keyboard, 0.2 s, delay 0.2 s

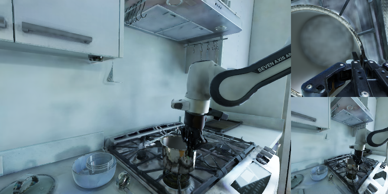R 181 264 542, -3 100 8, 37 9 -92, 7. Camera 401, 0 10 100, 100 -3 0

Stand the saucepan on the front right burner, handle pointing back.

> f1 s1 x7
